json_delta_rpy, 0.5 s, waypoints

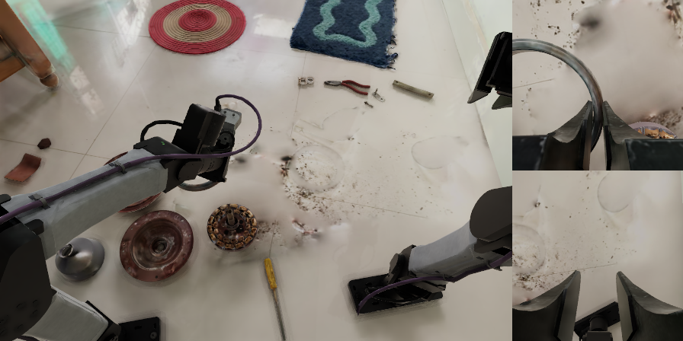R 265 -481 320, 47 -30 -83, -54 -84 -1, 38. L 324 35 115, 54 -37 -76, -55 -83 1, 10. Camera -58 17 704, 52 -9 -85, -17 -99 0

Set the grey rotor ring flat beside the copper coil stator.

{"right": {"position": {"x": -0.1, "y": 0.1, "z": -0.1}, "grip": 0.45}, "left": {"position": {"x": -86.7, "y": -158.5, "z": 26.3}, "rotation": {"roll": -1.8, "pitch": -4.6, "yaw": -22.5}, "grip": 0.00}}
